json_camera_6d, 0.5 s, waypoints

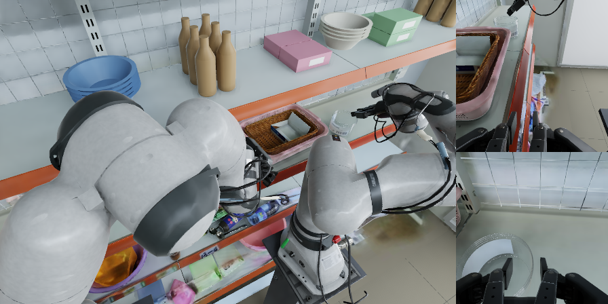R 595 -182 1202, -42 -3 91, 84 -38 38, 40. L 159 72 940, 72 9 69, 49 63 -60, 25. Camera 839, 0 -69 -72
{"right": {"position": [0.595, -0.182, 1.202], "rotation": [-0.336, -0.924, -0.184, 0.844, -0.382, 0.375], "gripper": 0.040}, "left": {"position": [0.159, 0.072, 0.940], "rotation": [0.493, -0.769, -0.407, 0.492, 0.632, -0.598], "gripper": 0.025}}

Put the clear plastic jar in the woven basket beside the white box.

{"right": {"position": [0.590, -0.180, 1.229], "rotation": [-0.321, -0.925, -0.204, 0.852, -0.376, 0.363], "gripper": 0.040}, "left": {"position": [0.159, 0.072, 0.940], "rotation": [0.493, -0.769, -0.407, 0.491, 0.632, -0.600], "gripper": 0.024}}
